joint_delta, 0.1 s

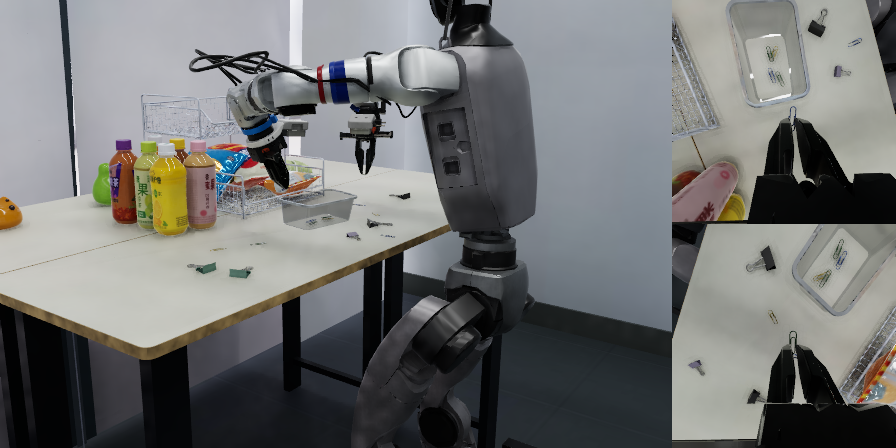R joints -76 -56 68 21 12 -3 80, 294 -149 88, -12 26 -96, 90 43 0, 6. L joints -85 48 -76 33 -26 1 -79, 315 88 94, -16 -39 -91, -94 34 1, 7. Camera -522 1077 351, 57 -78 -25, -81 -59 0

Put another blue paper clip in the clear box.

R465510516468572597481494 L478515477458421558543493
